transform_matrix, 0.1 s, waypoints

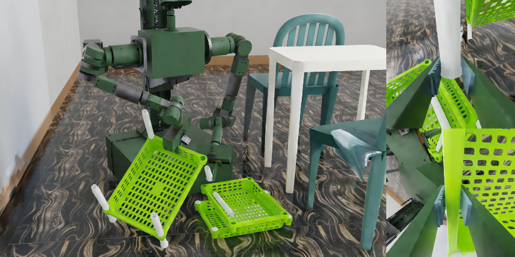R 376 -157 400, -46 23 -86, 46 -76 -45, 19. L 429 -33 262, 61 -52 -60, -69 -72 -8, 28. Camera 1907 -905 1111, -83 44 -34, 47 88 0
right matrix: 0.760 0.461 -0.458 0.376 0.604 -0.762 0.233 -0.157 -0.242 -0.454 -0.858 0.400; gripper: 0.019
left matrix: 0.391 -0.688 0.612 0.429 -0.459 -0.722 -0.518 -0.033 0.798 -0.078 -0.598 0.262; gripper: 0.028

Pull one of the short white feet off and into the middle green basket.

right matrix: 0.760 0.461 -0.458 0.378 0.603 -0.763 0.233 -0.158 -0.242 -0.454 -0.858 0.402; gripper: 0.000
left matrix: 0.400 -0.632 0.664 0.426 -0.456 -0.765 -0.454 -0.031 0.795 -0.121 -0.594 0.258; gripper: 0.000
